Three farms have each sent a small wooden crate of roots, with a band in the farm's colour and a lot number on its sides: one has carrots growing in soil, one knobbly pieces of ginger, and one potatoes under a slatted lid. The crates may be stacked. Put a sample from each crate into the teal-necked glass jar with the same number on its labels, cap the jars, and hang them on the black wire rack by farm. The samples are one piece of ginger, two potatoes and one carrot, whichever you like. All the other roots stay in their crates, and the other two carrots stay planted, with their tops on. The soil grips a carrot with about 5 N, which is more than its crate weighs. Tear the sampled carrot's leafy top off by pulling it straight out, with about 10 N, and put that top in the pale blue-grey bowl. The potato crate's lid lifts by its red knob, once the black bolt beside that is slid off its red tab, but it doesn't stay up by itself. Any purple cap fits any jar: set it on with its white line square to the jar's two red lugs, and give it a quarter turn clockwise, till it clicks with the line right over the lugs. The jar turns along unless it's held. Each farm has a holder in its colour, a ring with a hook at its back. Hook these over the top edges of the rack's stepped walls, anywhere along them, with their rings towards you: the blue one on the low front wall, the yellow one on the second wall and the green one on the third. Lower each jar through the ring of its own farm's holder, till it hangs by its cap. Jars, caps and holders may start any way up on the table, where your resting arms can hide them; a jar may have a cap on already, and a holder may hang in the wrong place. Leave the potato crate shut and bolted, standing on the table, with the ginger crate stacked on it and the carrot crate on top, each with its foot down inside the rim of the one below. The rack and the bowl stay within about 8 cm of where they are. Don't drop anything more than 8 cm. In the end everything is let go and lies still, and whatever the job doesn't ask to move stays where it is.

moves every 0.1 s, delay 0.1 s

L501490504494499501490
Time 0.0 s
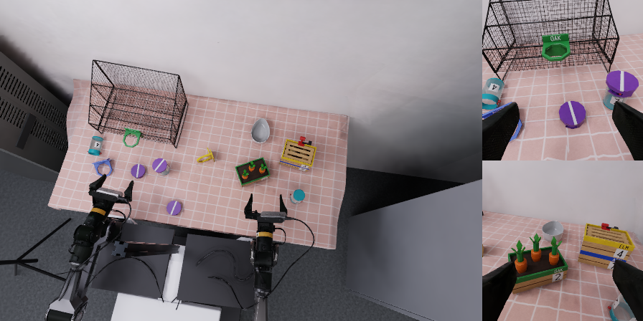C572 R524761299509525596599488494100 L385768314515538591598507481100

L501479507488499502490
L503470518482498503495
L504466527480498503500
L505474535480498502500
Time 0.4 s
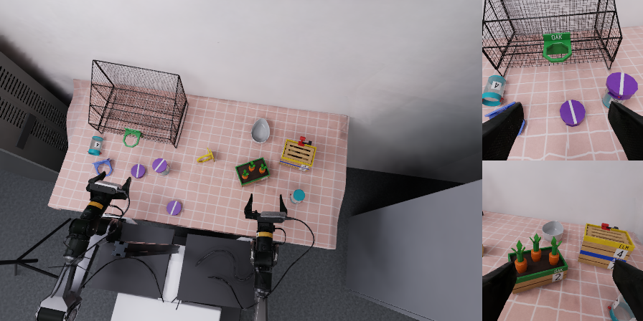C572 R524761299509525596599488494100 L386760318512554583598507481090

L505482540481498502500
L505489534485500501500
L505496535486500500500
L505501538486500501500
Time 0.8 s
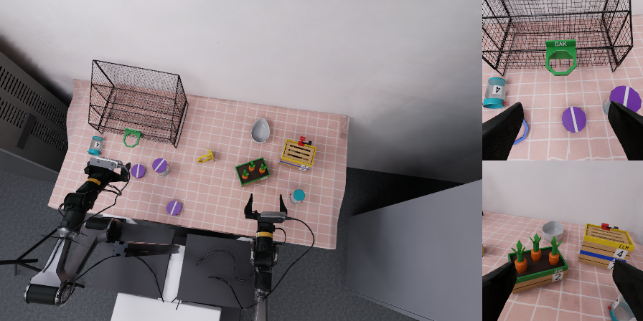C572 R524761299509525596599488494100 L387755331509571570598505482090

L505503535488499500500
L504505533490499500500
L503508529491499500500
L502509526492499500500
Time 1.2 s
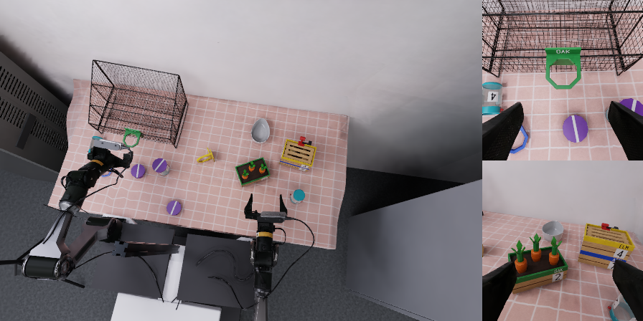C572 R524761299509525596599488494100 L388757340508578562598503483090

L502509522494500500500
L502508518495500500500
L502506515496500500500
L502505513
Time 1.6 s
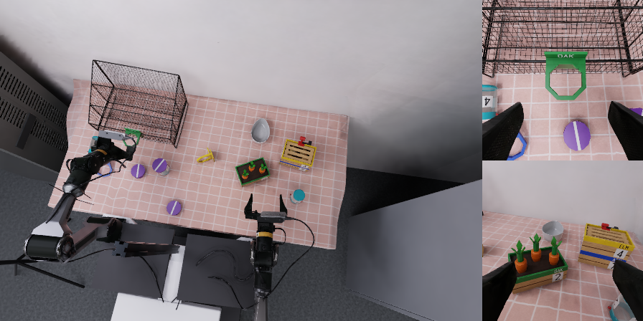C572 R524761299509525596599488494100 L388761346508582556599502483090

L502504510
L502504510499500499500
L502503511
L503503512
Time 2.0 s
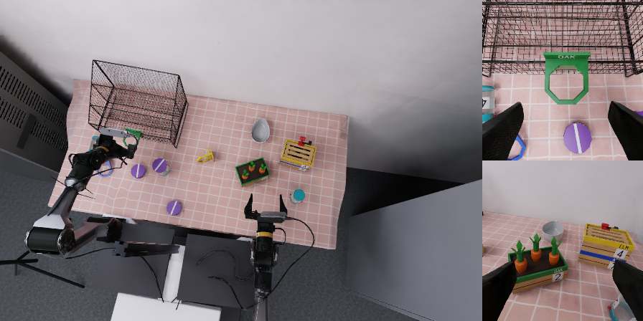C572 R524761299509525596599488494100 L388763348508584554599502483090

L502502511500500500500
L502500509
L502498507
L501498505
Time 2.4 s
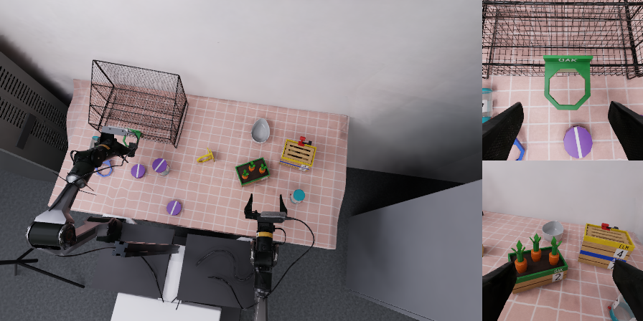C572 R524761299509525596599488494100 L388764349508584553599501483090

L501498505
L501498505
L501498504
L501499502
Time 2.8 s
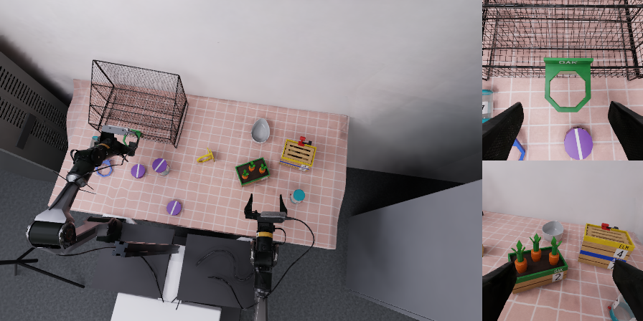C572 R524761299509525596599488494100 L388764350508584554599502483090

hold
hold
hold
L504508506501501499500
L506515510502502499500
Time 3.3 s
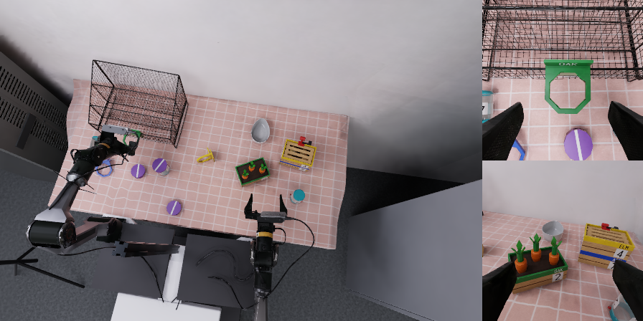C572 R524761299509525596599488494100 L388764351508584554599501484090

L506515509
L505516507
L504517505
L503517504
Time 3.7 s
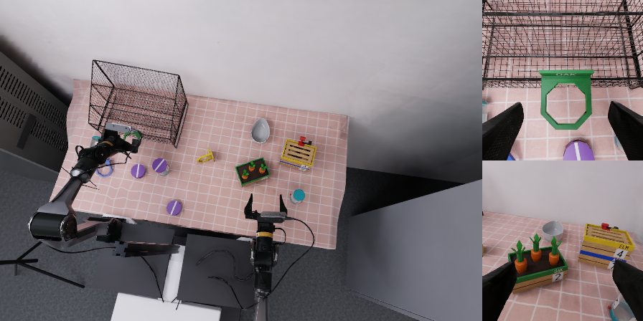C572 R524761299509525596599488494100 L390768356509582556598501483090

L502515502
L501512500
L501511500
L501512500
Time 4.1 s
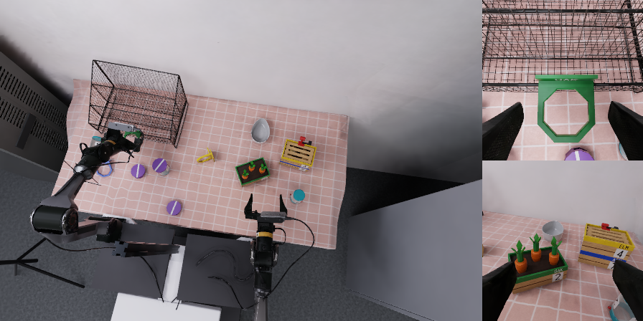C572 R524761299509525596599488494100 L390771357509582556598501482090

L501512500
L502512500
L501509498
L501507497
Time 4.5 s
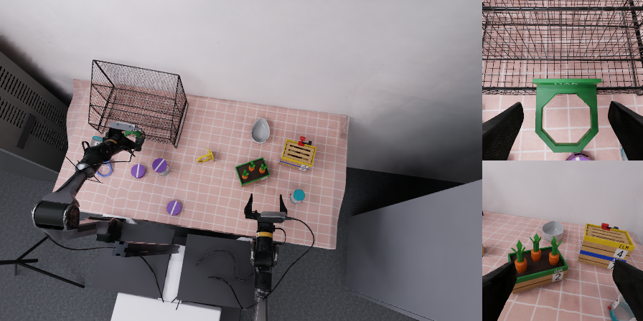C572 R524761299509525596599488494100 L391773359509582556598501482090

L500505496
L500505495
L500505495
L500505496
L500504496
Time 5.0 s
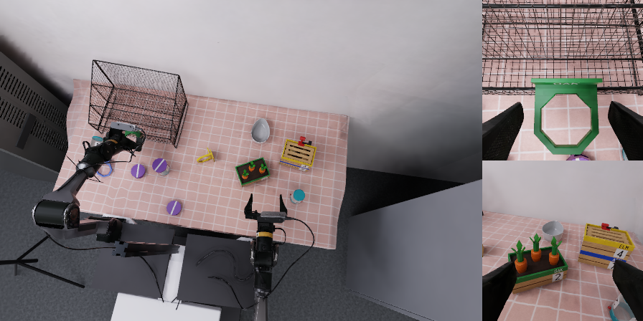C572 R524761299509525596599488494100 L391774358509582556598501482090

L500502497
hold
hold
hold
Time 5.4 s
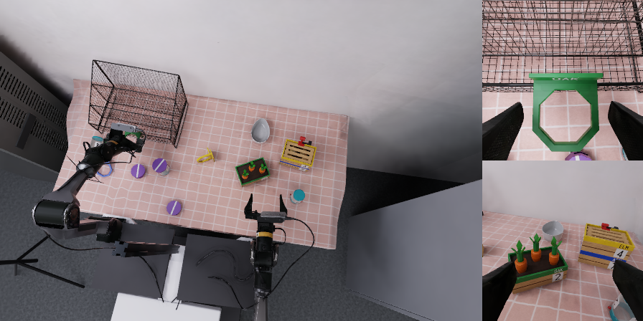C572 R524761299509525596599488494100 L391774358509583555598501482090

hold
L500500500500500500460
L500500500500500500460
L500499500500500500460
L500500500500500500460
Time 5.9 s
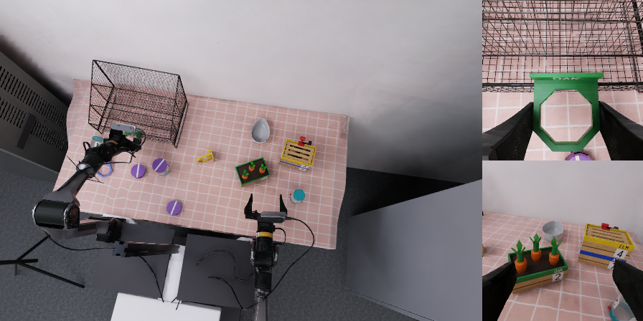C572 R524761299509525596599488494100 L391774358509583555598501482064

L500500500500500500460
L500500500500500500460
hold
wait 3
R491488505498496502460 L499483500
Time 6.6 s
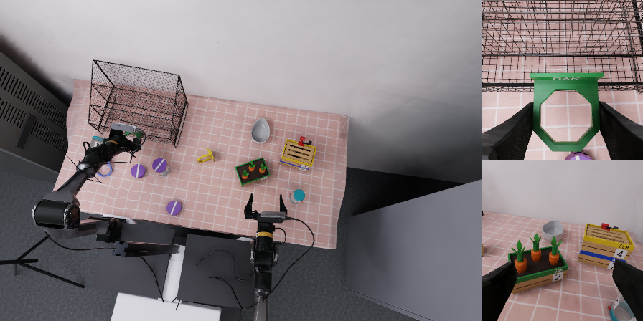C572 R524761299509525596599488494100 L391774358509583555598501482064

R483477510495491504460 L499465500
R471466521493486506460 L507451509
R463461529491483507460 L514444519500499500490
R461470533491484507469 L518450526
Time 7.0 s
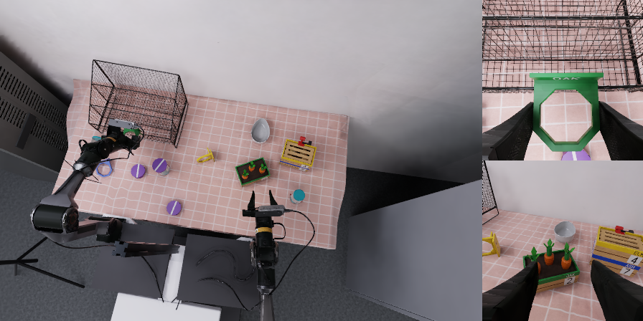C572 R517754303495535594599493508037 L393763360510584554598501481064

R463479533493487506486 L519459527
R465487532494489506500 L518471526498498501490
R476491523496493504500 L512483518
R476495523497494504500 L512483518
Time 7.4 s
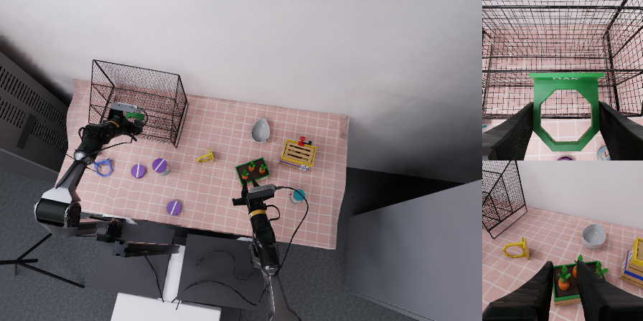C572 R505750313480543588597500522024 L399752368509584554598501482064

R472501525496493504500 L514482521
R467504529495492504500 L518478526
R475501522497494503500 L513482520
R476506521498496502500 L511485518
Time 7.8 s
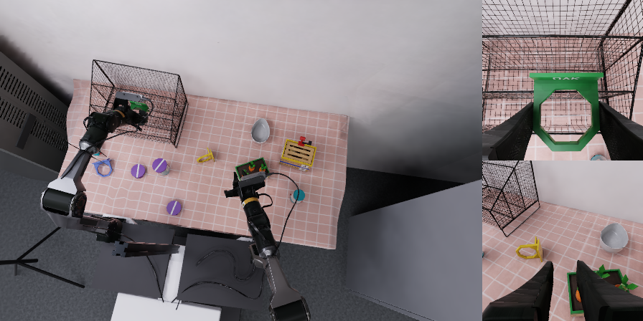C572 R497752320473550582596504529024 L405747375509584554598501482064

R474514521496496501500 L512486519499499500490
R470517524496496501500 L514484522
R478511518498498500500 L510488516
R480514516499499499500 L508491514
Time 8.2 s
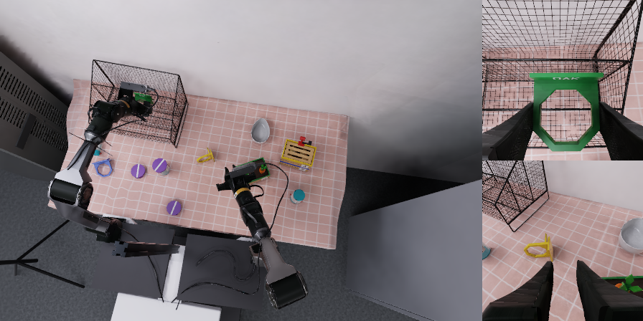C572 R489759325468556577594507533024 L409743381509585553598500482064

R478519516498499498500 L508492514499499501490
R475526518497499497500 L510491516
R483517514 L507493511
R485516513501499497500 L504497508
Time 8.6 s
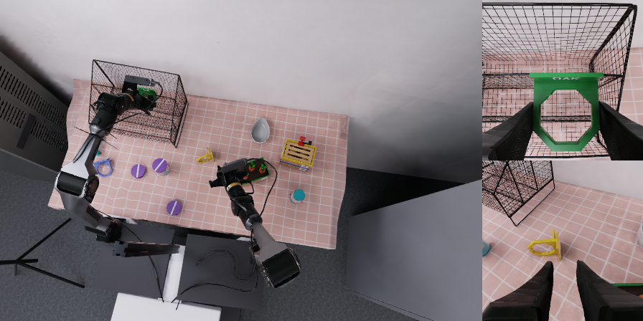C572 R481768329468560573594507535024 L412742386509585552598501482064

R484517513501498496500 L502501507
R483519513501498496500 L502501507
R488511510502499497500 L501500506500498500490
R491509509502500498500 L500497505
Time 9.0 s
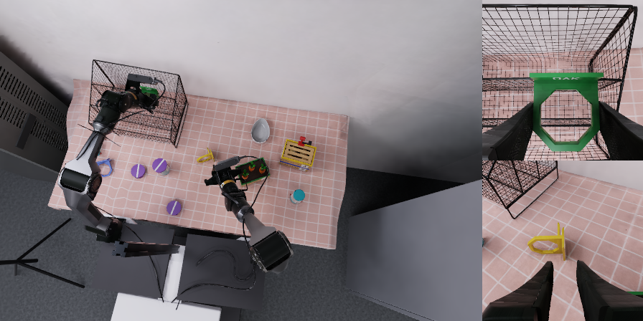C572 R477774331470563572593503537024 L413744387509586551598501482064

R493508509503500498500 L499495503
R493509509502500498500 L498495502
R494507509 L498496502
R494505508502500499500 L498496502
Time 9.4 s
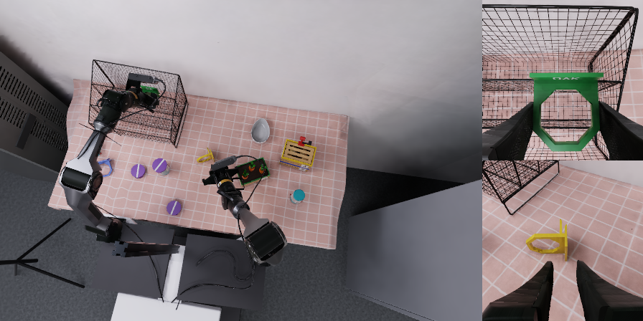C572 R475778333471563572593501537024 L414743387508586551599500483064

R495504508 L499497502
R495503508 L499498501
R496503508
R496503507502501500500
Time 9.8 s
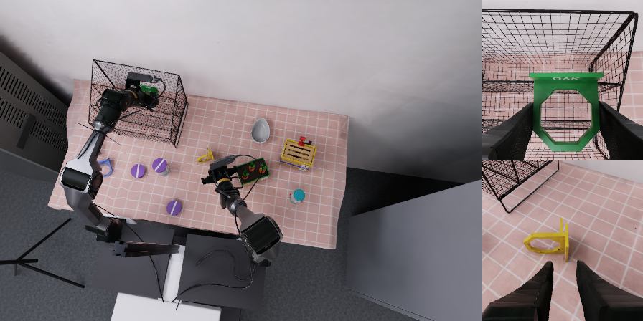C572 R474781334472564572593500536024 L413742388508585551599501484064

R497501506
R498498505
R499497504
R499497504
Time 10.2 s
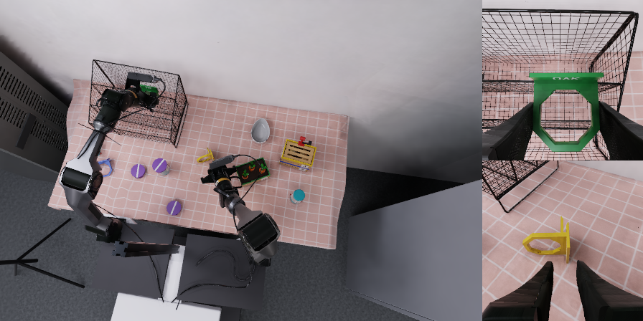C572 R474782335472564572594501535024 L413742388508586551599501484064

R499497504
R499497504
R499497503
R499498502
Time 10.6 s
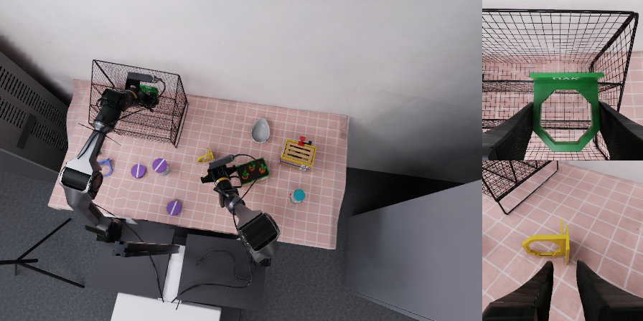C572 R474781336472563573594500535024 L413742388508586551599501484064

hold
hold
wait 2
R501503501 L500502500
R501505503 L501505500499501501490
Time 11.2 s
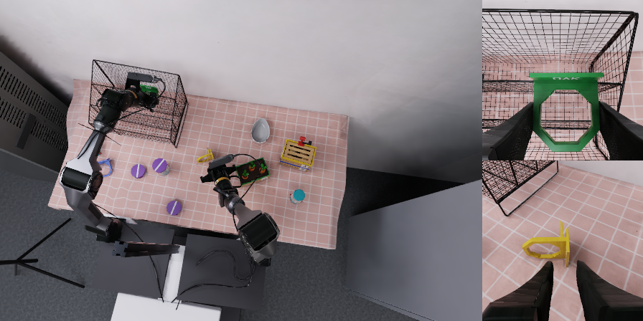C572 R473781336473562573594500535024 L413743388508586551599501484064

R501507504 L501507501
R501507505 L502509501
R502506506 L502510501
R503506507499500500500 L502510501
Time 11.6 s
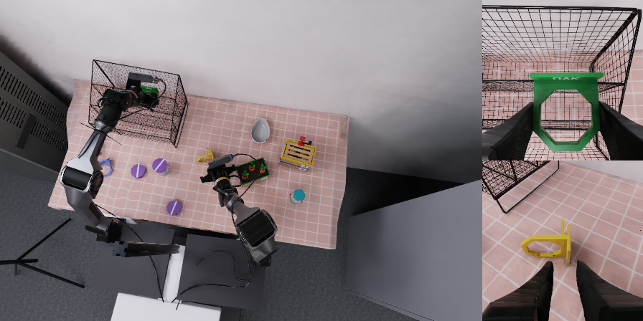C572 R473784337472563573593499536024 L414744388508586550599501483064

R503506507 L502511501
R503505505 L502509501
R501505504 L502510501
R500505506 L501510501
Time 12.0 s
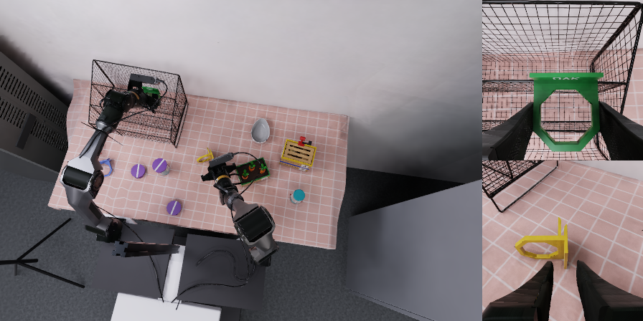C572 R473786339472564572593499537024 L414747388508586550599501483064

R500505508 L501511501
R500505508 L501512501
R500505508 L501512501
R500505507 L501512501
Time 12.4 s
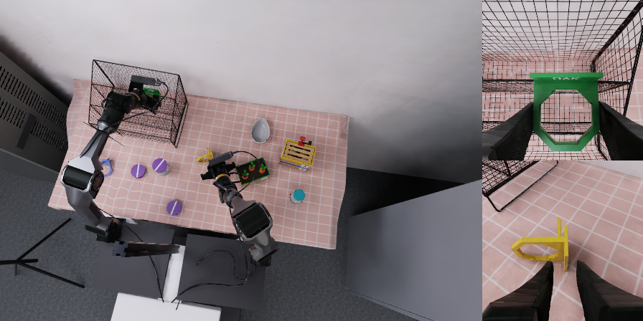C572 R473788341472564572593499537024 L414749388508586550599501483064

R500504507 L501511501
R500504507 L501511501
R500504508 L501511501
R499505508 L501511500
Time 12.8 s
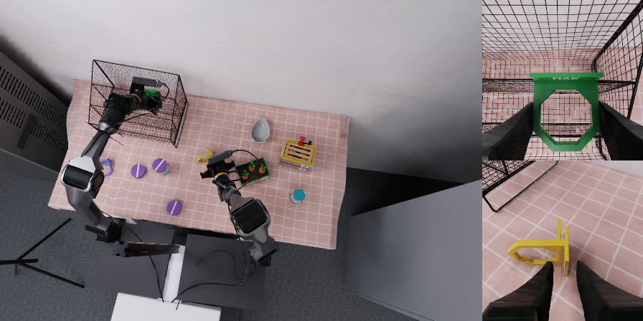C572 R472790343472564572593499537024 L414751389508586551599501483064

R500505507 L500511500
R501503505 L500509500
R501501503 L500507500
R502499502 L500505500
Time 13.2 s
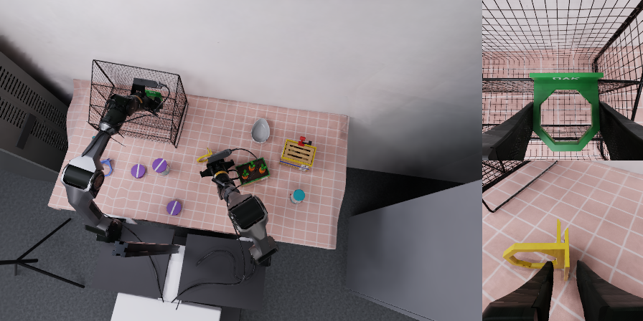C572 R471791344472564572593499537024 L414753389508586551599501483064

R502499501 L500504499
R502499501 L500504499
R502499501 L500504500
R502499501 L500503499
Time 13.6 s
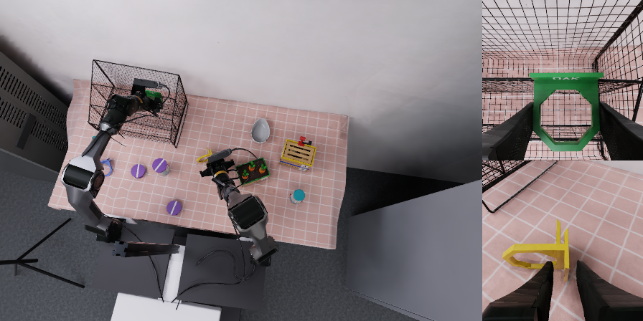C572 R471791344472564572593499536024 L414754389508586551599501483064

hold
hold
hold
hold
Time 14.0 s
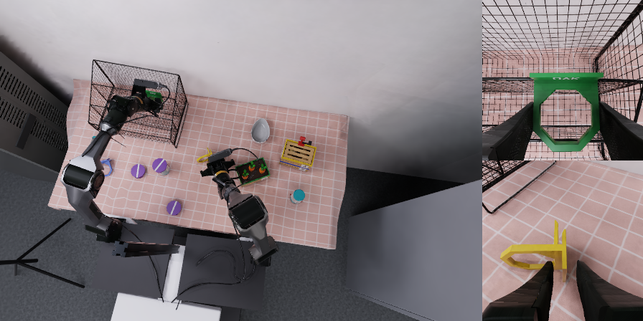C572 R472791344472564572593500536024 L414754389508586551599501483064

hold
R500500500500500500477 L500499499499500501518
R500500500500500500477 L500499500499500501518
R500500500500500500490 L500499500499500500515
L500499501
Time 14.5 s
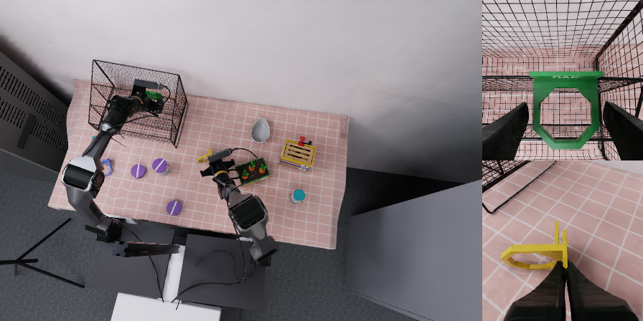C572 R472791344472564572593500536004 L414755388507586550598502483080

L500499502
L500499502
hold
hold
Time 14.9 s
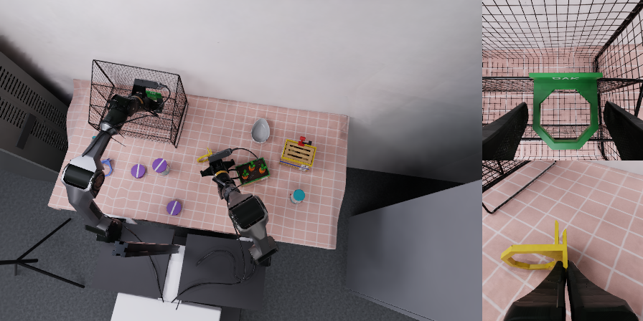C572 R472791344472564572593500536004 L414754389507586550598502483080

hold
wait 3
R495485502499499500498 L498484490500500500510
R491471505498498501498 L496468481500500500510
R472462511495493502498 L496449473503503502505
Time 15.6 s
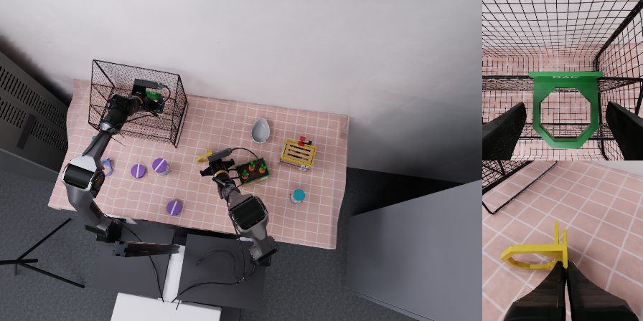C572 R471787345471564571593500537004 L413753387506587548599502483089

R457462514491490504498 L497435469507507503500
R448464513487486503498 L500439471511513505500
R446464509485484502498 L501448473514516507500
R453468503486485500498 L502463478514516508500
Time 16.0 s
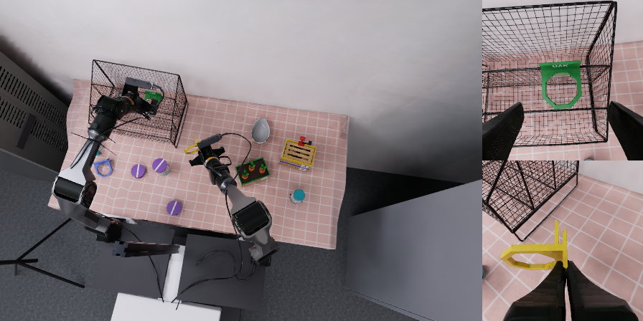C572 R456773352461568562588509546004 L413733378510583555596507473090

R460473497486485497498 L501475481513515509500
R470481494488488497498 L501483487511513508500
R475481492489489495498 L501486487513513508500
R476478491489489494498 L501487485515515509500
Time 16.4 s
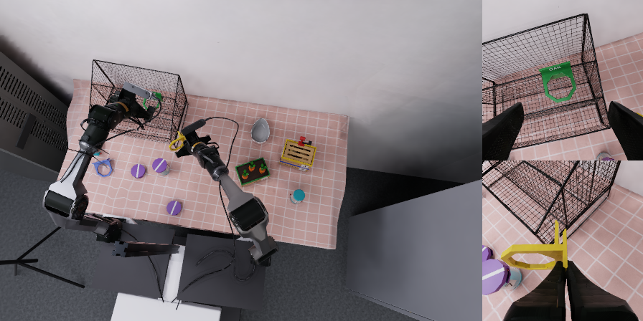C572 R446763353455575548581513557004 L414728372512577563590519460090

R480477490489489493498 L501489482517516510500
R485478489490491493498 L502490482517517511500
R490484488492493494498 L502495481517517511500
R494489489493494494498 L501499481517517512500
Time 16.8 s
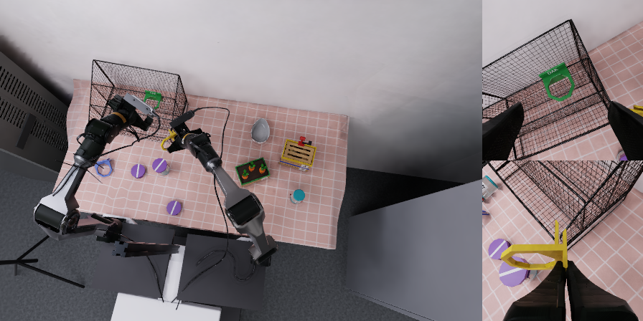C572 R441754352455581537576513563004 L413726366516568572578535449090

R496495491494496496498 L501505479517517512500
R497500493496497497498 L501507478517517512500
R497503494497498499498 L501511476517517512500
R497504495 L501513476517517512500
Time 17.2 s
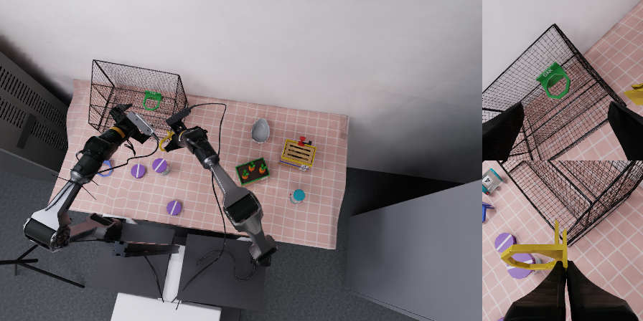C572 R440752351457584534575513564004 L413731359521559578562553442090

R497503495 L501515475518517511500
R497503495 L502515474518516511500
R497502495 L504514473519516509500
R497501497 L505513473520516508500
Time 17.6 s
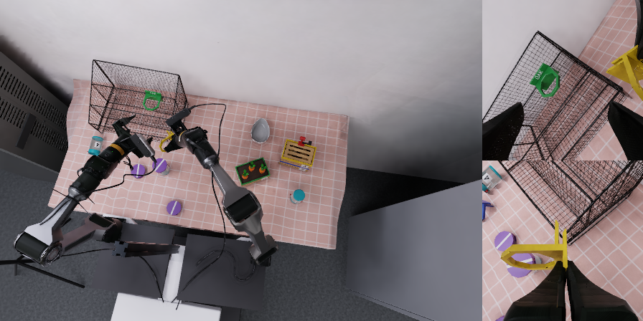C572 R440753350457585532575513565004 L412738350530547583542572444090

R498500498 L507512473521517506500
L509512473521517505500
L512513472521517504500
L514515471520518503500
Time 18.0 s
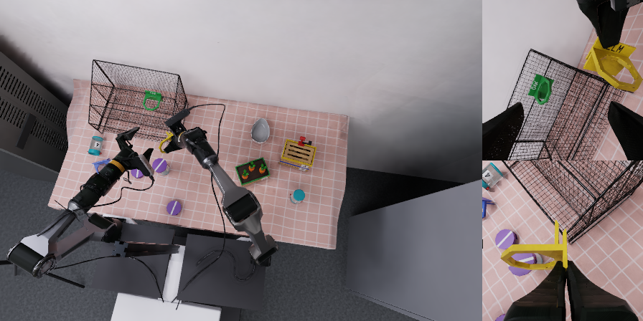C572 R440753350457585532575513565004 L414745342543533584526585454090

L515517473518517502500
L515517476514515500500
L514514480512512500500
L513513487508510500500
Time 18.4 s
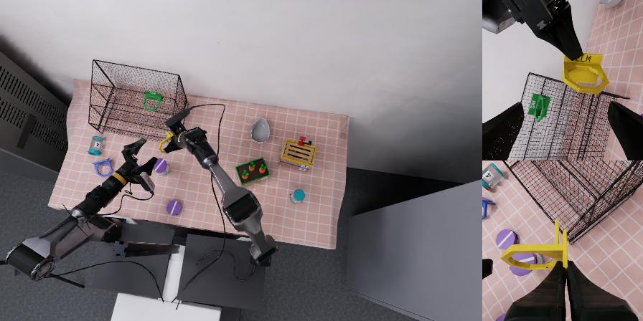C572 R440753350457585532575513565004 L418750336555520581518592465090

L511514492505507501500
L510514495502505500500
L508513496502504500500
L505509497501503500500
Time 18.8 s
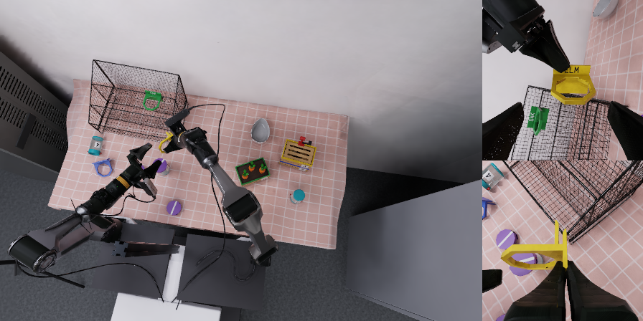C572 R440753350457585532575513565004 L421753335559519579515593467090

L504507499
L504508500
L505507502
L505507503
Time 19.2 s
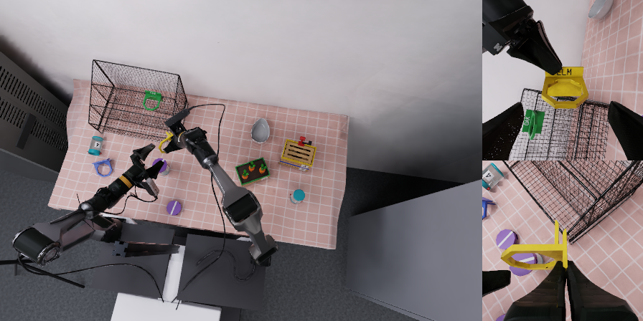C572 R440753350457585532575513565004 L422756336560520578513593466090

L504505502
L503501500
L502499499
L501499499
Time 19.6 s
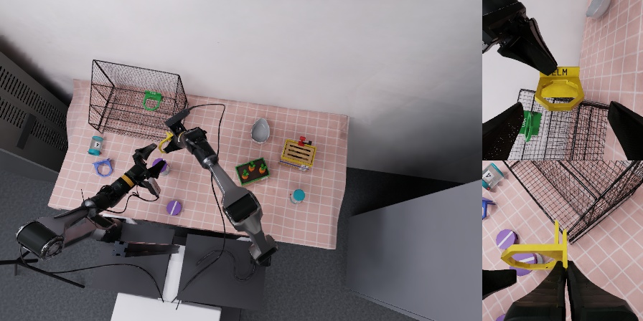C572 R440753350457585532575513565004 L423757337560520578513593465090

L501499499
hold
hold
hold
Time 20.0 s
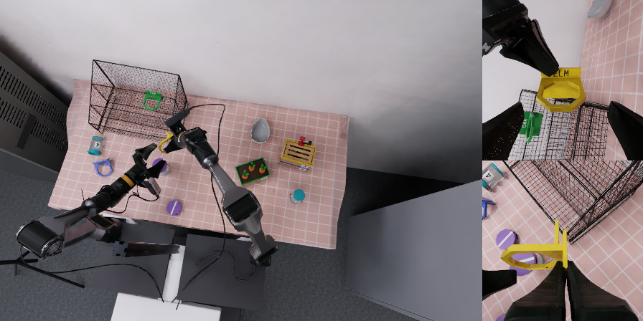C572 R440753350457585532575513565004 L423757337560519578514593466090

hold
L500502499
L500502499
L500502499
hold
